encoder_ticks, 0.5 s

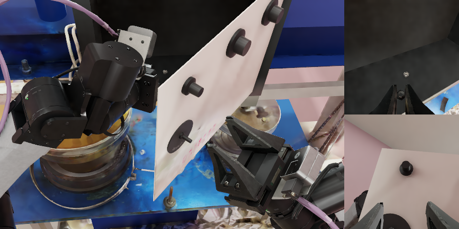R joints 99 44 55 39 21 -42, 27 -97 611, 26 65 72, 80 -56 22, 41. L joints -67 97 141 -68 -40 -18, 244 5 534, 86 -40 -32, -41 -91 4, 8. Camera -248 2 970, 66 -6 -75, -5 -100 5
3177,2546,2679,2487,2287,1570,41,1283,3157,3653,1275,1596,1839,8

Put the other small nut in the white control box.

3177,2546,2679,2487,2287,1570,42,1304,3203,3645,1252,1607,1812,0
